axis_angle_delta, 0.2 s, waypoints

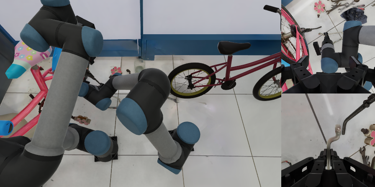R 366 236 60, 37 -20 -90, 79 -43 43, 6. L 333 233 470, 1 0 -100, -64 -76 -1, 85. Camera -178 18 1054, 46 -3 -89, -10 -99 -2

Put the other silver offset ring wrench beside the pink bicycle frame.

right position: 0.0 -0.1 -1.2; gripper: 0.0
left position: 0.0 0.0 0.0
